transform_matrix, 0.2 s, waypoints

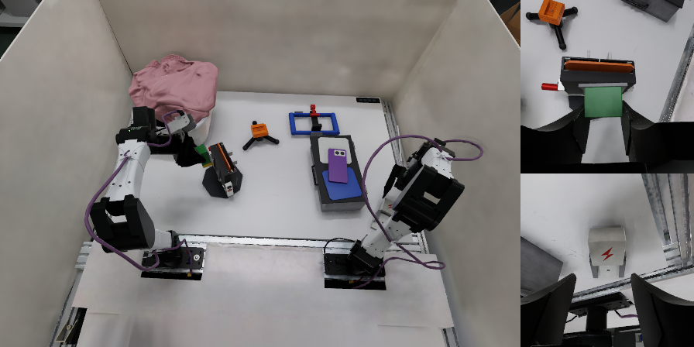R 226 -464 76, -1 0 -100, -49 -87 0, 70. L 286 221 222, 33 -82 -46, -86 -46 20, 38. Camera -200 26 988, 49 0 -87, 4 -100 2
right matrix: 0.871 -0.491 -0.006 0.226 -0.491 -0.871 0.003 -0.464 -0.007 0.000 -1.000 0.076; gripper: 0.070
left matrix: 0.377 -0.864 0.333 0.286 -0.333 -0.462 -0.822 0.221 0.864 0.199 -0.463 0.222; gripper: 0.038

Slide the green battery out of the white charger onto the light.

right matrix: 0.874 -0.486 -0.005 0.225 -0.486 -0.874 -0.003 -0.463 -0.003 0.005 -1.000 0.076
left matrix: 0.380 -0.864 0.330 0.286 -0.329 -0.459 -0.825 0.220 0.865 0.205 -0.459 0.222; gripper: 0.021
